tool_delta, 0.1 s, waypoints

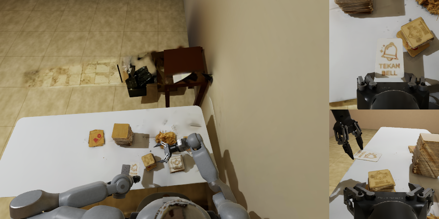R -52 1169 293, -87 47 -17, -19 0 98, 101. L -189 1173 154, 2 97 26, 100 0 -8, 72. Camera 1274, 1 88 48, 100 -1 0

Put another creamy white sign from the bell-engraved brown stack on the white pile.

R503508502494503502501 L500500500500500500459
